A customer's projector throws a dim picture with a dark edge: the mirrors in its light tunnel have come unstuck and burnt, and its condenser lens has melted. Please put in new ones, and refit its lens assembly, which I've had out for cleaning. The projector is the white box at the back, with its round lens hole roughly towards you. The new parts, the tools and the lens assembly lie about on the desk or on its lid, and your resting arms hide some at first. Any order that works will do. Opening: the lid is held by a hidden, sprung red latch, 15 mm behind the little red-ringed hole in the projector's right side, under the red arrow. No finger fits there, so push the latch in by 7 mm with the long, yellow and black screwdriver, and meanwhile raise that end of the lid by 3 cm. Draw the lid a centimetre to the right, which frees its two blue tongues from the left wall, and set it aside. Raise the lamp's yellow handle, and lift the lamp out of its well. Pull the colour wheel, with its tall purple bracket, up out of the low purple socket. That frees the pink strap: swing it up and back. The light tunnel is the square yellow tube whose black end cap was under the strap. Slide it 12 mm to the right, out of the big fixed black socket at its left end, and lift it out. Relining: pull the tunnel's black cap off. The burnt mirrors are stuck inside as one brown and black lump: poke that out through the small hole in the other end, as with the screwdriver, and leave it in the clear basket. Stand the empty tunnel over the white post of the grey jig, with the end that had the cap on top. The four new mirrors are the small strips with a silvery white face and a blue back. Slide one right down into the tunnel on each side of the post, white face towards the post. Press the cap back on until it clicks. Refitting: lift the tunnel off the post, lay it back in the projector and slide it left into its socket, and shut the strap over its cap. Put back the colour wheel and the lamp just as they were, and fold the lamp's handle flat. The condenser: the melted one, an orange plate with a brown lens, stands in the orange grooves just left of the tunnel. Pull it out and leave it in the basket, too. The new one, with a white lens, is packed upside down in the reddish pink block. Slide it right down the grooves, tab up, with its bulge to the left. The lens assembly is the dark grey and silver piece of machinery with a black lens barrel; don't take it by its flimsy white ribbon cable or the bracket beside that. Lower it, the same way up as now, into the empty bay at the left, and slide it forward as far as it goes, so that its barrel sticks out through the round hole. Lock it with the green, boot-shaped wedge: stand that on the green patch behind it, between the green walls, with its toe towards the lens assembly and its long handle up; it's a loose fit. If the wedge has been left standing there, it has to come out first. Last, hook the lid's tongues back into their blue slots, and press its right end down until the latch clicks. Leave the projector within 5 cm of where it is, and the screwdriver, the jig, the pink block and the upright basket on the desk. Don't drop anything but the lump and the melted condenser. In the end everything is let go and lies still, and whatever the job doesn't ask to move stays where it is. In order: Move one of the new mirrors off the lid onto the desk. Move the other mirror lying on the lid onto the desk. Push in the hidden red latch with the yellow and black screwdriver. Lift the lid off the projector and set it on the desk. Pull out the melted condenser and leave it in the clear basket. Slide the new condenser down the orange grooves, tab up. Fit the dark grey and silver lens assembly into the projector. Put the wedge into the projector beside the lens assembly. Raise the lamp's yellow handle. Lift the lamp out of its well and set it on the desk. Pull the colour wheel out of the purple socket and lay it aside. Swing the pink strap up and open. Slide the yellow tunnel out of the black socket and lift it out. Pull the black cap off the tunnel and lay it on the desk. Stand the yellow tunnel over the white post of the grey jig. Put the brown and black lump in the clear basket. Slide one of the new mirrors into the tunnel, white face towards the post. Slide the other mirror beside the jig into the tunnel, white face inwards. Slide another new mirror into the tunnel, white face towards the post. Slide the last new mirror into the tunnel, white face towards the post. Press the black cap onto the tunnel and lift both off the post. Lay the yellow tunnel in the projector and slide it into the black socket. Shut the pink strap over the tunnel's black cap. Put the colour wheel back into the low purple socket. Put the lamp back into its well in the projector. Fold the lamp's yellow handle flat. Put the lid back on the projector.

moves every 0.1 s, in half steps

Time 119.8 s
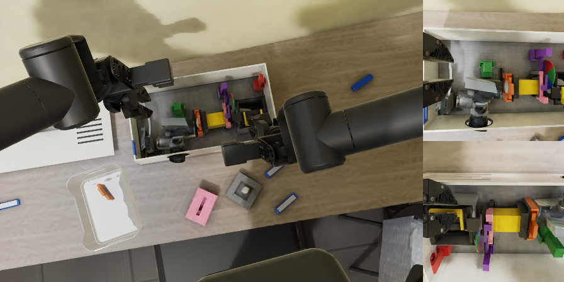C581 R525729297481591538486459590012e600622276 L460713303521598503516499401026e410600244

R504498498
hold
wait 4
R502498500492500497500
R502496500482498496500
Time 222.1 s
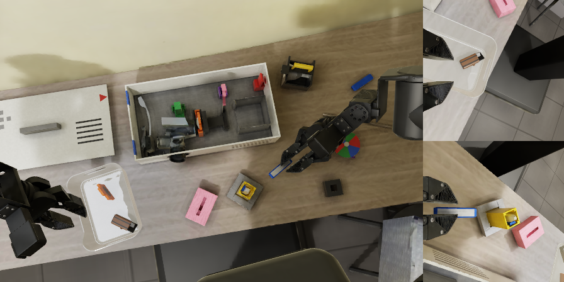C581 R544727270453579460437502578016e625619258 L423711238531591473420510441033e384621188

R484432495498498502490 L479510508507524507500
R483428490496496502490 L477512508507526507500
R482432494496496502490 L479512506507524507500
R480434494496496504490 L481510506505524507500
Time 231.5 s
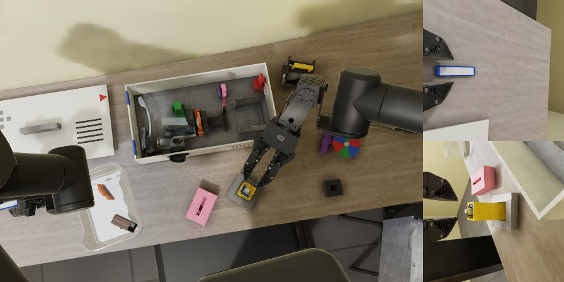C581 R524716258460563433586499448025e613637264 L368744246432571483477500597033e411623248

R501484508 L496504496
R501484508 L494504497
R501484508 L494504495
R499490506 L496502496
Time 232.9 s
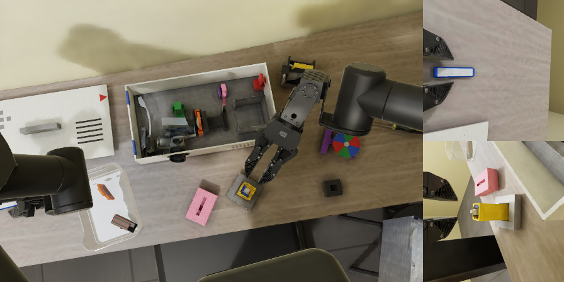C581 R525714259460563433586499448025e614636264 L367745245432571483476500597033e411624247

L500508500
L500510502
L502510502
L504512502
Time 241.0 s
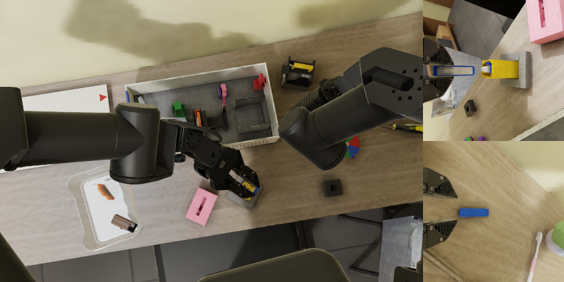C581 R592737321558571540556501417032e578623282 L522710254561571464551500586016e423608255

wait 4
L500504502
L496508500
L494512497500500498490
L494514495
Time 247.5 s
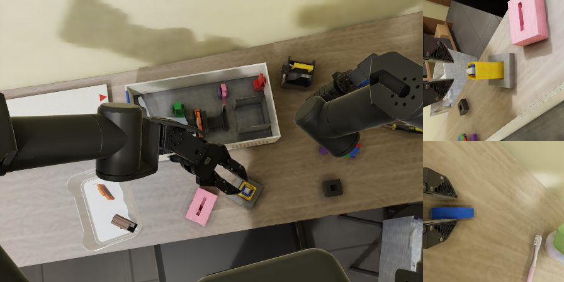C581 R603746328559570540555501417032e581629280 L515713257562570465551498586025e418610253

R500500500500500500500
hold
hold
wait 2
R494500495 L480494502504494496523
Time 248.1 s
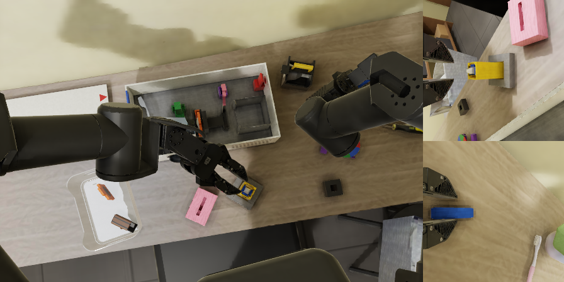C581 R603746328559570540555501417033e582629280 L515713257563570466550497586027e417610252

R493498493498500500500 L459486504509488493523
R492498495498498502468 L439484505513484491518
R496498498498498502468 L433480504513482489507
R500500498498500500477 L438482502511482489500
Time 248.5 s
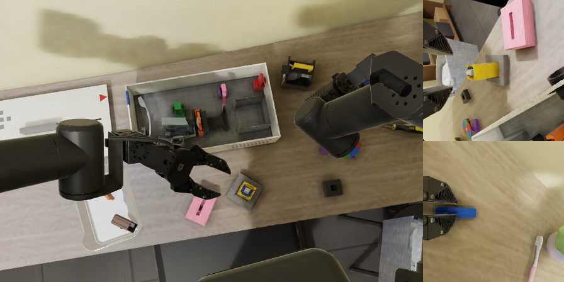C581 R602745328558571539556500417017e581628280 L503709258571568479540486591048e404608240

R502494498500500500485 L437482504513482489500
R500488500500500500485 L433480504515482489500
R502486500500500500485 L439482505513482489500
R498460502 L441482505511482489500
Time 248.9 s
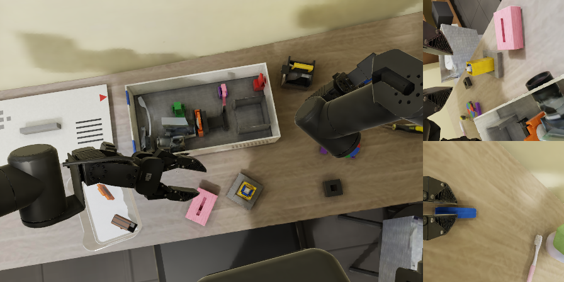C581 R602743327558571539556500417017e582625281 L491705259577563494527475593048e392609223

R496434496498500502490 L435480504513480489500
R492428499 L439482505513482489500
R475446486491496511490e508422499 L468490503479470492500
R457466464482494518490e512420495 L490498503446456495500
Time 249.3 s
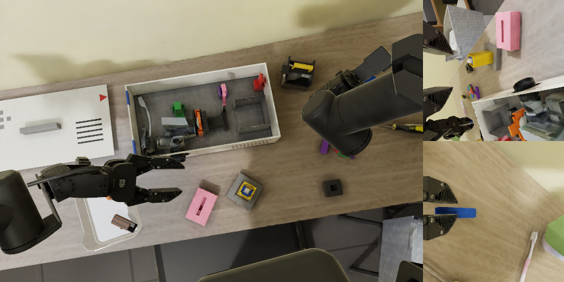C581 R598733323554577535557498418017e584612281 L482702260581558506506481598048e386612207

R458470472485494515490 L500500498450464497500
R459474470484494517490 L500502496448464497500
R451478459480494520490 L498502498438456496500
R461478468485496515490 L498502496450466497500
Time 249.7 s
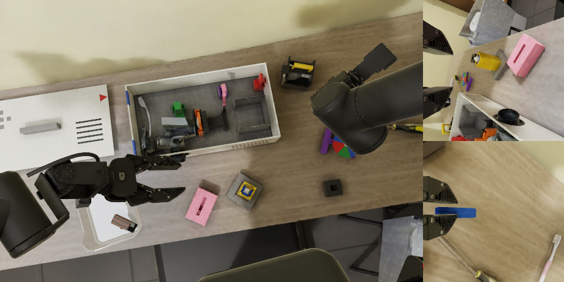C581 R589729315542587526561494421017e589601278 L482702259581558506477522595048e386610207

R459478470487494515490 L498502498450466499500
R451480459482494520490 L498504500438458498500
R459480468484496517490 L500502500450466497500
R459478470484496517490 L498504502450464499500
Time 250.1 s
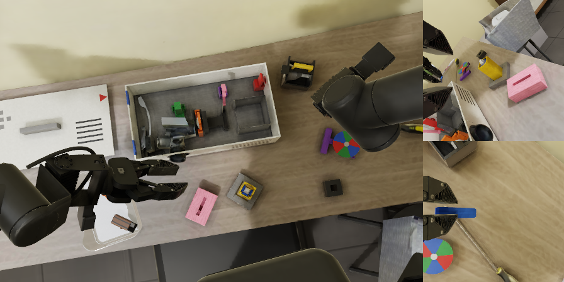C581 R580727307531594516564492424017e593594275 L482702259581558506455557569048e387607211

R449478459480494520490 L496504500440456499500
R457480470484494517490e513470485 L496504500452466500500
R456480472486494517490e511474487 L496506500450466499500
R453478462482494518490 L496504500438456496500
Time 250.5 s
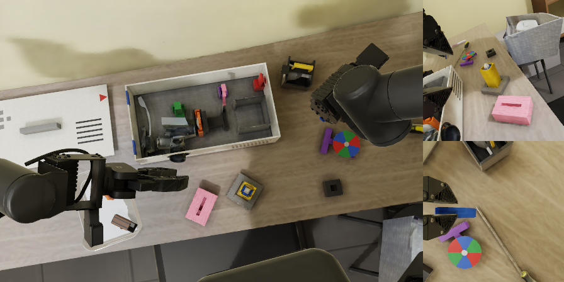C581 R570723299518598504569491428017e597590272 L483701259581558506443578525048e389605215

R461480466485496515490 L496506500450464497500
R457482468484496517490 L494508497450466499500
R448480459480494520490 L496506496438458498500
R459482468484496517490 L494508495448464497500
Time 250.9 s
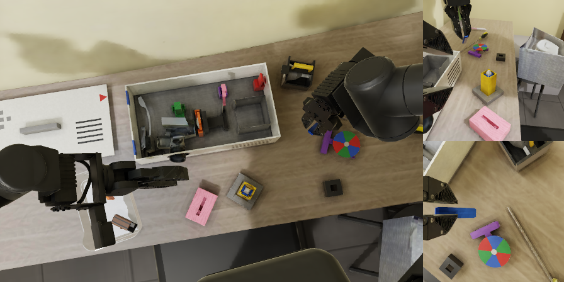C581 R561720290506599491572490432016e601589270 L483701260581558507445580476048e390603218

R457482470486496517490 L495508493448464497500
R449480461482494520490 L497508494436458498500
R457482470484494517490 L497506494448466497500
R459484470484496517490 L494506495448466497500
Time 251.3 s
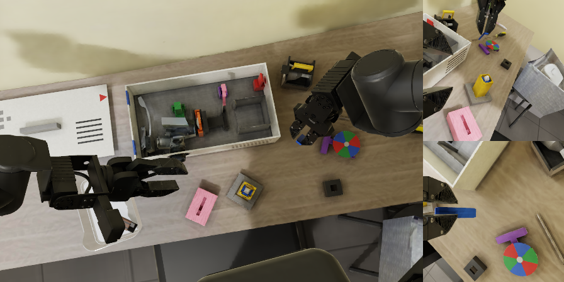C581 R552716283494598479576491436016e604590269 L483701260581558507461563433048e391603220

R451482459480494518490 L497506494438458496500
R459484464484496517490e502506502 L496506496450466499500
R457484466484496517490 L497506492448464499500e497496492
R453482460480494518490 L499502494438456496500e497494490
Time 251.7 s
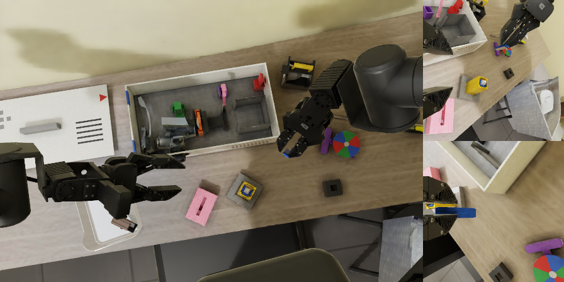C581 R543713275483593466579493440016e605592269 L482702260581559507487529405048e392601220

R459486466482494516490 L499502492448464495500
R459486464482496516490 L499502494448466497500
R452482457480494518490 L500502496438458496500
R457486464484494517490 L501502494450466497500
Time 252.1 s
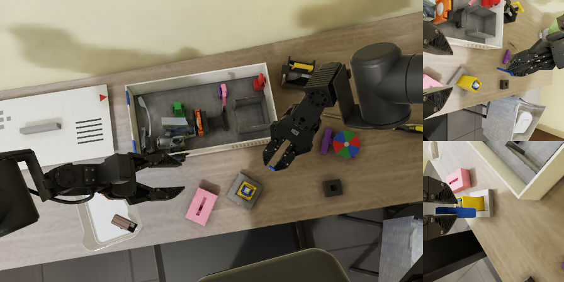C581 R534710267473584454583495444016e605596271 L482702260581558507516489402048e392599219

R457486464484496517490 L483498492482482496500
R452482457480494518490 L466490497503490494500e473512441
R459486464482494516490 L466490499507492495500e475516443
R470502475489496511490 L455486506511486491500
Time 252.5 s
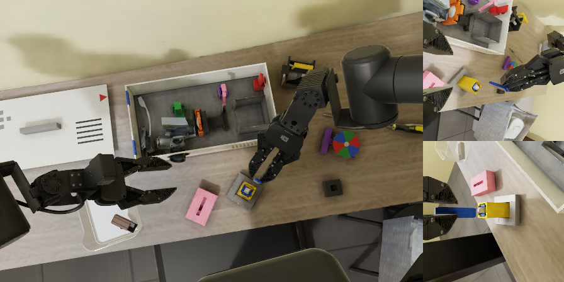C581 R525707259466575443585499447016e603602273 L476700260582555513524487404048e389600211

R476516480491498509490 L439478506513482489500
R480516480491498507490 L436484502511482491500
R491510489494498503490 L435480504513484489500
R496502498 L435482504513484489500
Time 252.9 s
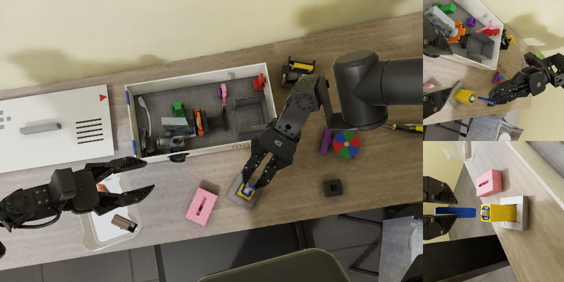C581 R522709256464570439586499448016e601606275 L464695261584546528535493406048e385601199

L438488502511484491500
L462492501507490495500
L470496499504492496500
L470490501506492497500
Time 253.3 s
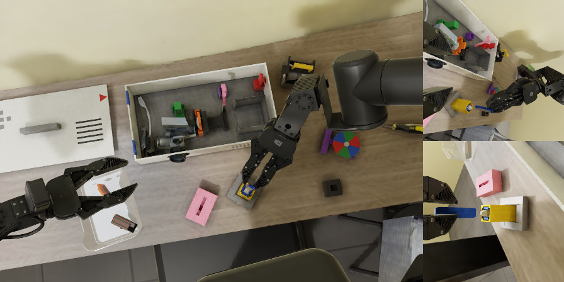C581 R522709256464570439586499448016e601606275 L456693262584540537542497409048e385602195

L468494499506492497500
L474496500504494496500
L480498498504496496500
L484496499502496498500
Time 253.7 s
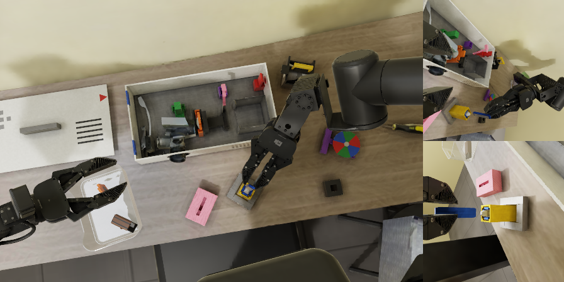C581 R522709256464570439586500448016e601606275 L452692262583537542546499411048e385603193

L486498499502496498500
L486496501
L484496499502496498500
L488496499
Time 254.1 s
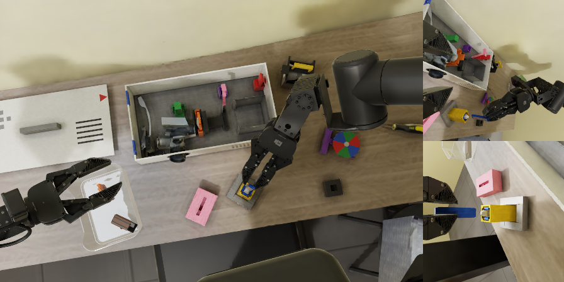C581 R522709256464570439586500448016e601606275 L449691262582535545548499412048e385603193

L492500499
hold
Le499504494
Le499504494
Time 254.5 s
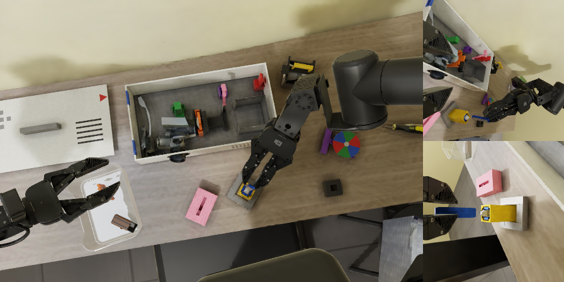C581 R522709256464570439586500448016e601606275 L448691262582535545549500413048e385603192

hold
hold
L500502496
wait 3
R500506500
R502510500
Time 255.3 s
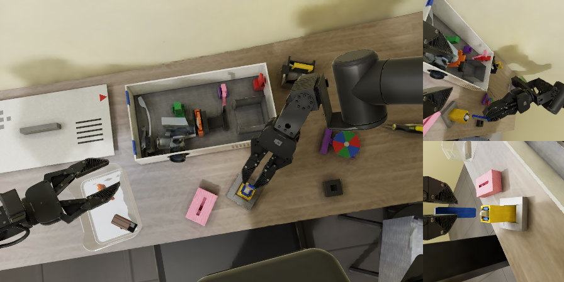C581 R522709257464570439586500448016e601606275 L448691262582535545548499412048e385603192

R504514500
R504516500
R504516500
R502512498
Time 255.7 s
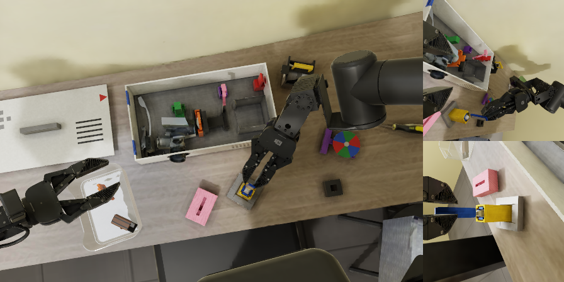C581 R522712257464570439586500448016e601608275 L448691262582535545548499412048e385603192

R500512498
R500514498
R502516498
R502512498
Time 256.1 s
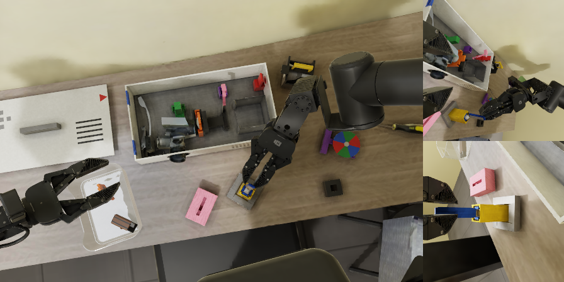C581 R523714257464570439586500448016e600610276 L448691262582535545548499412048e385603192

R500512498
R500514500
R502516500
R502510498
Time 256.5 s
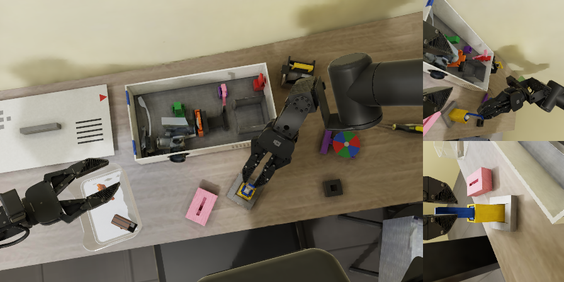C581 R523716257464570439586500448016e599611276 L448691262582535545548499412048e385603192

R500510498
R500514498
R502518498
R502512498
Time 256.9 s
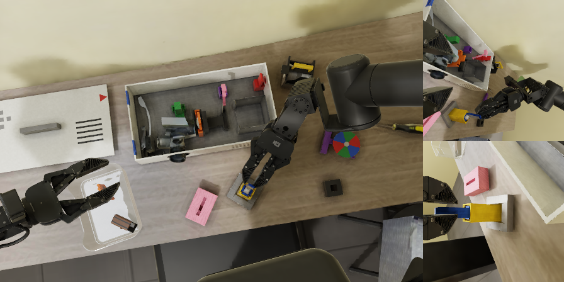C581 R523719257464570439586500448016e599613276 L448691262582535545548500412048e385603192

R500510500
R500514500
R500516498
R500512498
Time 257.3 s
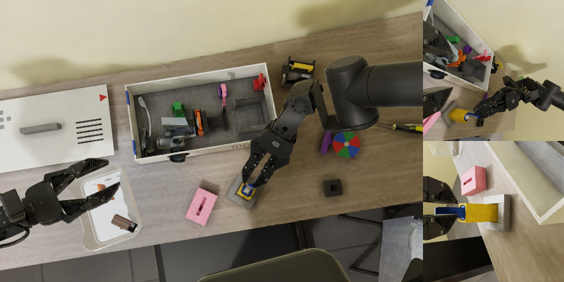C581 R523721258464570439586500448016e598614277 L448691262582535545548500412048e385603192

R500512498
R500514498
R500516498
R500510498
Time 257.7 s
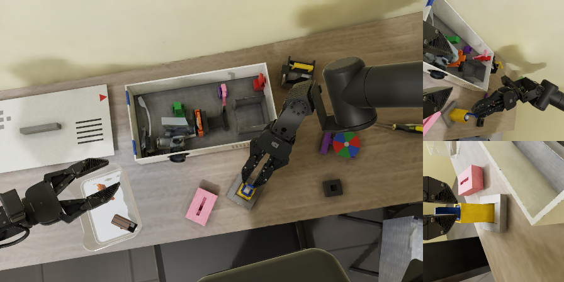C581 R523723258464570439586500448016e597616277 L448691262582535545548500412048e385603192

R500512498
R500514500
R502516498
R502512498
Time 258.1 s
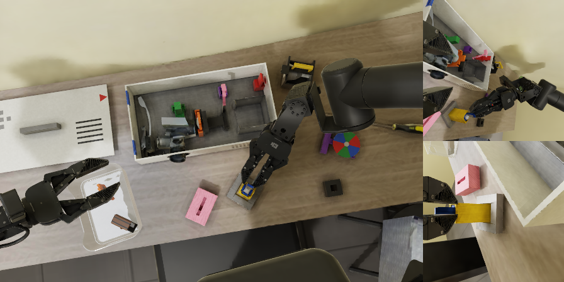C581 R523725258464570439586500448016e597617277 L448691262582535545548500412048e385603192

R500506498
hold
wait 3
R500502500500502500514
R500502500502502500510
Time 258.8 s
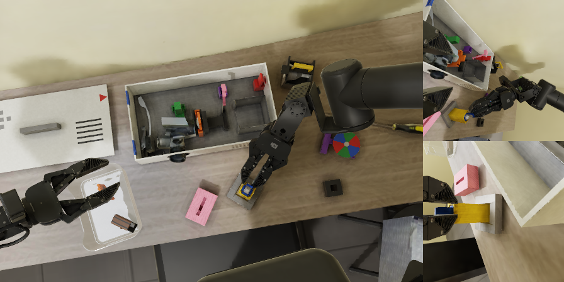C581 R523725258463570439586500448017e597618277 L448691262582535545548500412048e385603192

R502500498500500500508
hold
hold
hold
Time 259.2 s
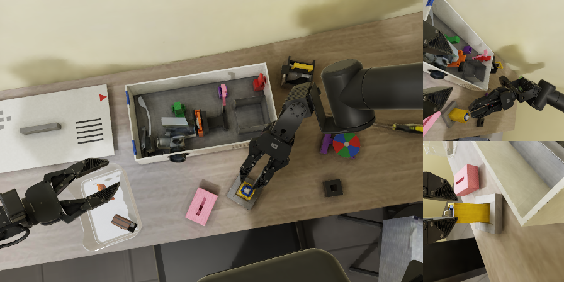C581 R523725258463571439586500448025e597617277 L448691262582535545548500412048e385603192

hold
R505490507
R511478515
R515454530
R521434538502502498500
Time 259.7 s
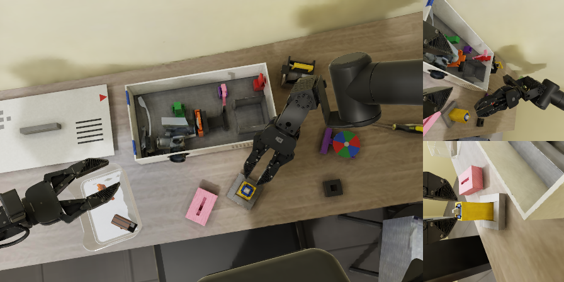C581 R525719261464570439586499448025e599614276 L448691262582535545548500412048e385603192

R524452528501514490531
R527480514498526480531
R532500499494530475524
R530506499496530476509
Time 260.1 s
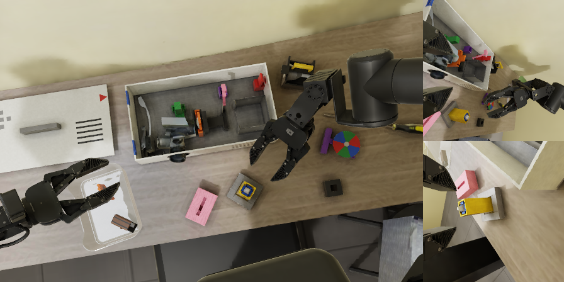C581 R531716264463574444574486434055e604606273 L448691262582535545548500412048e385603192

R528508499496530476500
R528508499496530476500
R528510499496528476500
R528510499496528476500
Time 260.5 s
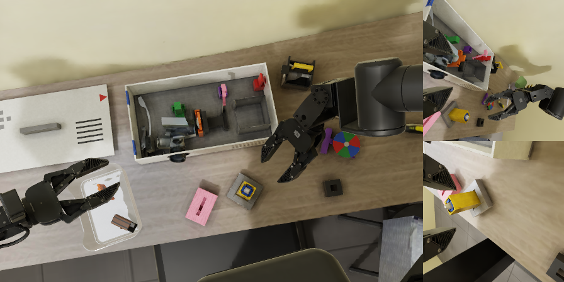C581 R536718264465579449554472420056e606602272 L448691262582535545548500412048e385603192

R528510499496530476500
R528508497496530476500
R528508497494528475500
R528510499494528477500
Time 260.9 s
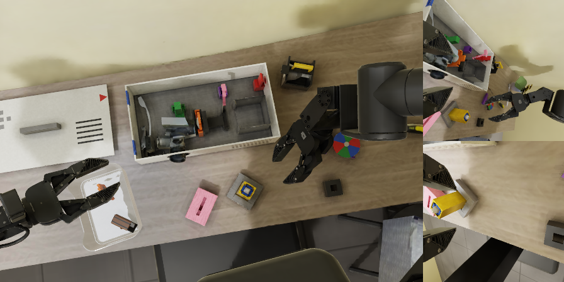C581 R542720263468583454529462412056e606598271 L448691262582535545548500412048e385603192

R528512501496528476500
R530512497496530476500e484480505
R528510497496528476500e482482504
R534510499496528474500
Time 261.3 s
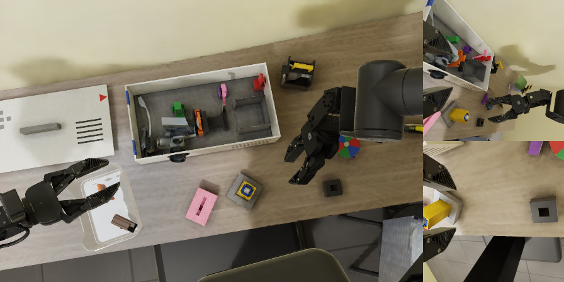C581 R548723263474586457501456410056e603596272 L448691262582535545548500412048e385603192

R528510499496528476500
R528510501496528476500
R530512501496530476500
R530512501494530475500
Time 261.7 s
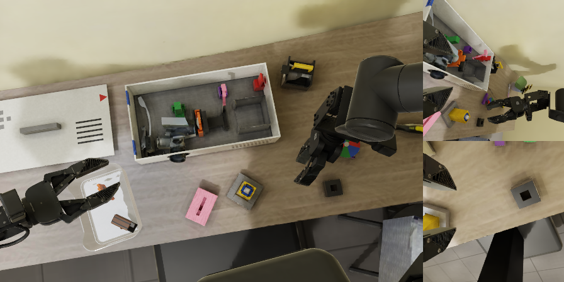C581 R553725263480589459474455415056e601595272 L448691262582535545548499412048e385603192

R530512499494528475500
R530512501496528476500
R532512499494530473500
R532514499494530473500
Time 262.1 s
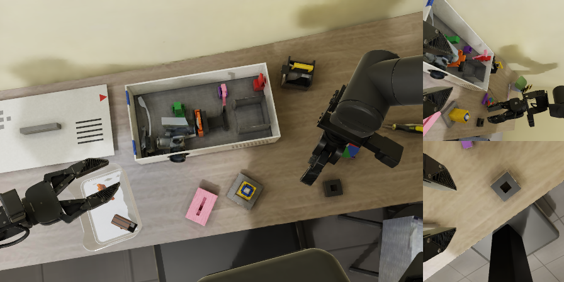C581 R558727263486590460451458423056e599596274 L448691262582535545548500412048e385603192

R532514499496528476500
R532514499494528475500
R532512499494530475500
R532512499496530474500
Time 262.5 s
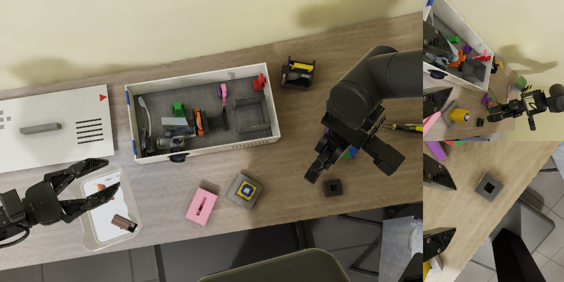C581 R564729263493591459427467440056e595598276 L448691262582535545548500412048e385603192

R534512497494528473500e475506510
R534514499494528475500
R536514499494528473500
R536512497494530473500
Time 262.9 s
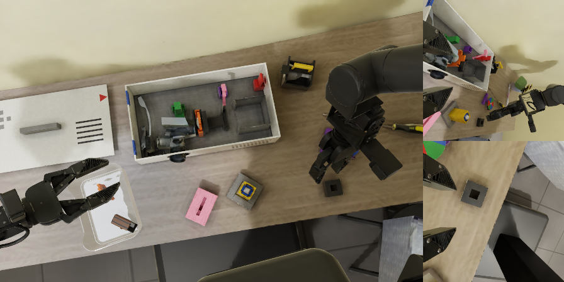C581 R570732263500590456411480459056e591600278 L448691262582535545548500412048e385603192

R530512497496526478500
R528510497496522480500
R522508496495518484500
R516504499499508490500
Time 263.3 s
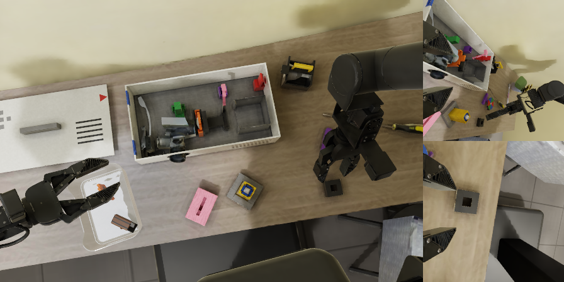C581 R574733262505588453404491474056e588602279 L448691262582535545548499412048e385603192

R514504497499508492500
R512504499497512490500
R518506500497514488500
R518506498497514488500
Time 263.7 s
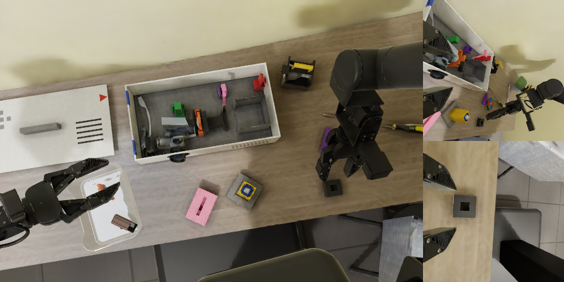C581 R576734262506587451402497483056e587603279 L448691262582535545548500412048e385603192

R514504497499508492500
R508502499
hold
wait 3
R505506490
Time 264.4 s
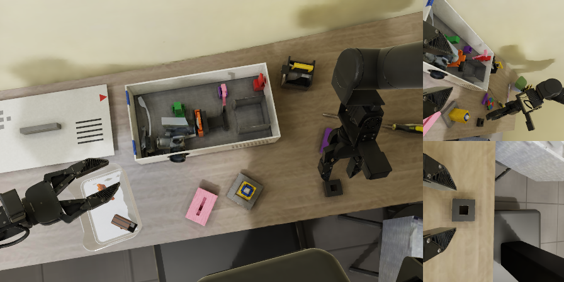C581 R577735262507587451401500485056e587604279 L448691262582535545548500412048e385603192

R508514483
R509526471
R509534467
R507536468
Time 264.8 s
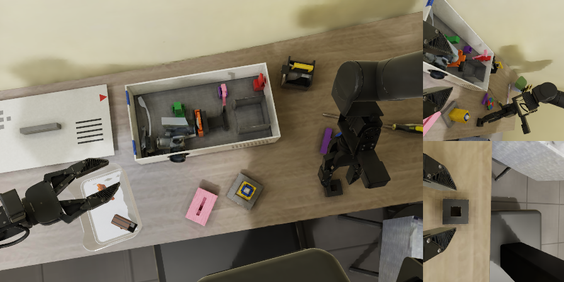C581 R579740258507587451401500485056e588607280 L448691262582535545548500412048e385603192

R505534472
R502526480
R499520484
R499510494498500500460
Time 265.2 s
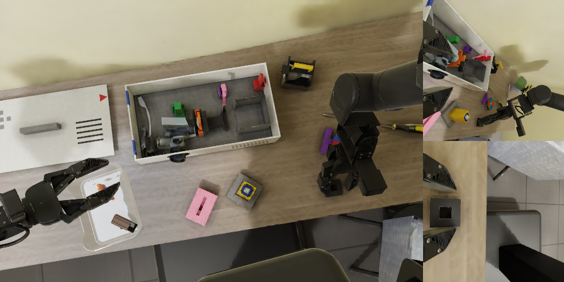C581 R580745254508587451401500485052e588610280 L448691262582535545548499412048e385603192

R498502498498500500460
R496500502500500500460
R496500500500500500460
R498500500500500502460
